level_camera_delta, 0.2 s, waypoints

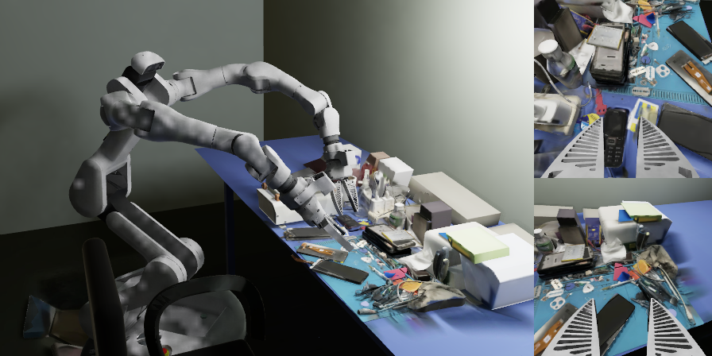R 224 707 1421, 69 72 8, 11 0 -99, 86. L 287 773 1791, 22 89 -40, -87 0 -49, 56. Camera 841, 0 34 94, 100 0 0

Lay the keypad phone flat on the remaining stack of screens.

R500500500500500500501 L505504507501501500499
